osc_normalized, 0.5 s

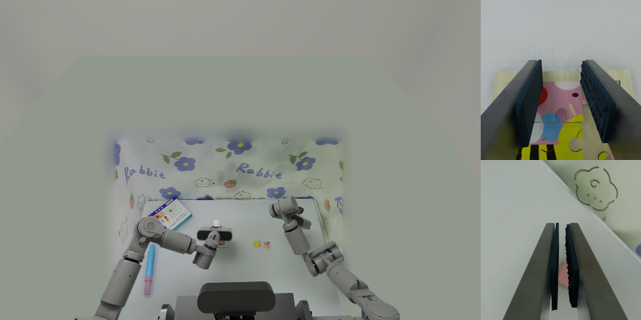R 521 -353 110, 27 -60 -75, -71 -65 26, 4. L 535 83 22, 62 -1 -78, -5 -100 -2, 27. Camera -101 11 1239, 68 -4 -74, -3 -100 2

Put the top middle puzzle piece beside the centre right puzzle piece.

[0.000, 0.000, 0.000, 0.000, 0.000, 0.000, 0.92, 0.034, 0.000, -0.049, -0.031, 0.017, 0.017, 0.15]
